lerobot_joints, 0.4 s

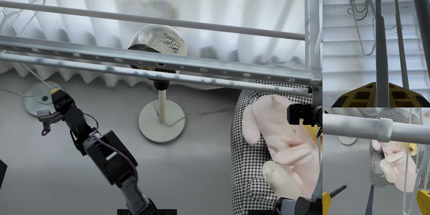R joints -13 77 97 -83 -6 -12, 274 -277 318, 48 0 -88, 1 -100 1, 94. L joints 39 109 49 61 3 -89, 407 554 197, 80 60 0, 0 -1 100, 6. Camera -248 179 1445, 43 0 -90, 1 -100 0
{"right_j1.pos": -13.0, "right_j2.pos": 76.5, "right_j3.pos": 97.2, "right_j4.pos": -82.7, "right_j5.pos": -5.8, "right_j6.pos": -12.2, "right_grip.pos": 100, "left_j1.pos": 39.5, "left_j2.pos": 109.4, "left_j3.pos": 49.0, "left_j4.pos": 60.6, "left_j5.pos": 3.0, "left_j6.pos": -89.5, "left_grip.pos": 6}

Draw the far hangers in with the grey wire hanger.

{"right_j1.pos": -13.0, "right_j2.pos": 76.5, "right_j3.pos": 97.2, "right_j4.pos": -82.7, "right_j5.pos": -5.8, "right_j6.pos": -12.2, "right_grip.pos": 100, "left_j1.pos": 41.1, "left_j2.pos": 112.6, "left_j3.pos": 55.2, "left_j4.pos": 61.5, "left_j5.pos": 6.3, "left_j6.pos": -89.9, "left_grip.pos": 0}
